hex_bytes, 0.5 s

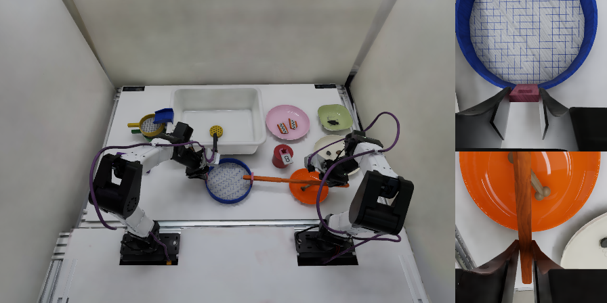R 380 892 408, -31 95 2, 9 1 100, 14. L -83 893 449, 70 71 -6, -9 0 -100, 32. Camera 959, 0 85 52, 100 0 0

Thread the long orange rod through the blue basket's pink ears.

8D981187680083A805FFF800800800800800800B6D
